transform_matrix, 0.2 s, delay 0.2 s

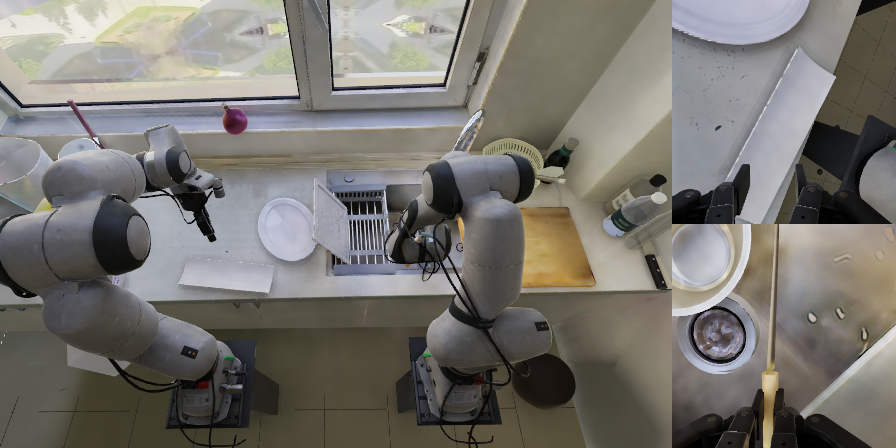R 397 -319 -110, -1 -1 -100, -70 -71 1, 13. L 362 357 175, -41 -17 -90, -82 -37 44, 43. Camera -168 -44 1180, 49 1 -87, -1 -100 -2
right matrix: 0.713 -0.701 -0.008 0.397 -0.701 -0.713 -0.013 -0.319 0.003 0.015 -1.000 -0.110; gripper: 0.013
left matrix: 0.405 -0.817 -0.410 0.362 -0.914 -0.367 -0.171 0.357 -0.011 0.444 -0.896 0.175; gripper: 0.043

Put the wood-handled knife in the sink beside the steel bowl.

right matrix: 0.703 -0.711 0.004 0.406 -0.711 -0.703 -0.002 -0.320 0.004 -0.002 -1.000 -0.197; gripper: 0.000
left matrix: 0.103 -0.783 -0.613 0.372 -0.994 -0.094 -0.048 0.344 -0.020 0.615 -0.788 0.121; gripper: 0.032
